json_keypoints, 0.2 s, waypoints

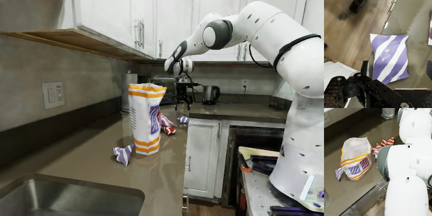R 473 -466 76, -16 22 -96, 81 59 0, 85. Camera 236 538 309, 35 -91 -21, -93 -36 2
{"arm": {"points": [492.8, -491.7, 191.0, 430.9, -496.7, 75.6, 515.7, -434.4, 75.5]}}

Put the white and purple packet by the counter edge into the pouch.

{"arm": {"points": [487.5, -487.5, 150.2, 425.9, -493.4, 34.6, 510.8, -431.0, 34.3]}}
